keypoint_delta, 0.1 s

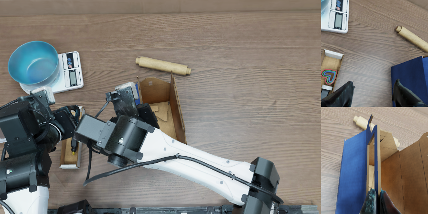R -55 652 244, 12 68 73, 92 -35 17, 5. L -244 660 238, 13 67 73, 91 -37 17, 36. Camera 900, -1 93 36, 100 1 0

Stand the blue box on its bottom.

R482492494496499501487504499 L500500500504498501496501499
